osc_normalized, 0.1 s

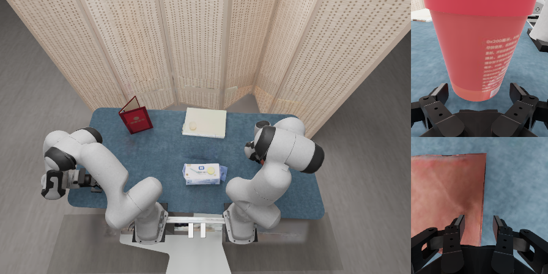R 323 -414 46, -19 -21 -96, -50 86 -9, 40. L 197 523 18, 14 -92 -36, -99 -16 3, 85. Camera -189 -33 1264, 48 -2 -88, 0 -100 2

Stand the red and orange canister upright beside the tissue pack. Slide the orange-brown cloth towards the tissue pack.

[0.000, -0.005, -0.006, 0.000, 0.000, 0.000, 0.06, 0.006, -0.030, -0.001, -0.002, 0.004, 0.002, -1.00]
